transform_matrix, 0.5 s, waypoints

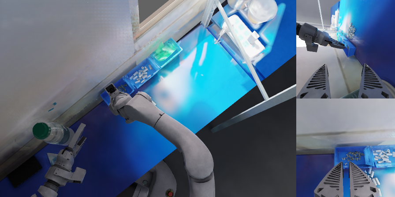R 478 192 87, 19 33 -93, 87 -50 0, 20. L 281 255 150, 93 0 -37, -37 2 -93, 119. Camera 271 -54 1393, 20 8 -98, 38 -93 0
right matrix: 0.463 0.865 0.191 0.478 0.802 -0.501 0.326 0.192 0.378 0.002 -0.926 0.087; gripper: 0.020
left matrix: -0.009 -0.366 0.931 0.281 -1.000 0.022 -0.001 0.255 -0.020 -0.930 -0.366 0.150; gripper: 0.119

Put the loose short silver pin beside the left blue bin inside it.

right matrix: 0.463 0.864 0.199 0.440 0.800 -0.504 0.325 0.115 0.381 0.009 -0.924 0.150; gripper: 0.022
